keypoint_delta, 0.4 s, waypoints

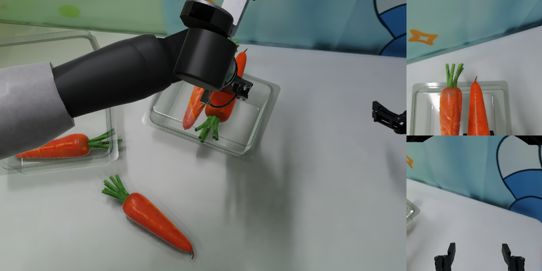R 328 692 353, -23 59 77, 96 4 26, 70. L 40 689 377, 16 95 28, 93 -4 -38, 31. Camera 836, 0 92 39, 100 0 0

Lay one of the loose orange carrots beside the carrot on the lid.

L505521497489502504503500499
